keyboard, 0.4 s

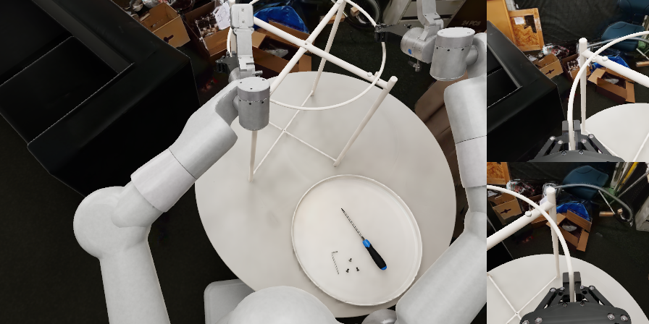R 356 602 632, -16 54 83, 97 -6 22, 6. L -30 604 542, -20 46 86, 98 7 19, 7. Camera 1113, 0 92 39, 100 0 0

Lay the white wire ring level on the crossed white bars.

R> a1 s1 z12 L> f1 z11
